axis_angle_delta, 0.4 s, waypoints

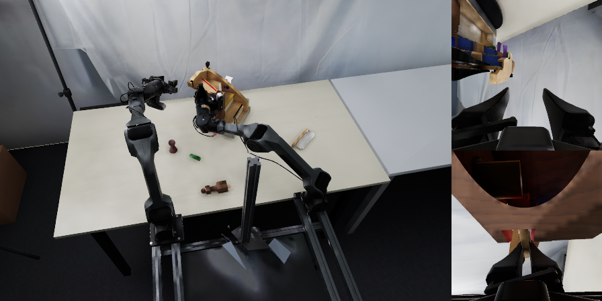R 542 71 219, 100 -8 -1, -1 0 -100, 10. L 561 207 269, 76 -57 -32, 59 81 -3, 61. Camera -560 166 1146, 62 -12 -78, -18 -98 0

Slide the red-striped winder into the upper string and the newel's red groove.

right position: -0.4 0.7 -0.4; rotation: 0.04 0.37 0.93 1.1; gripper: 3.7
left position: 0.0 0.0 0.0; rotation: 0.55 -0.83 -0.06 0.1; gripper: 6.0
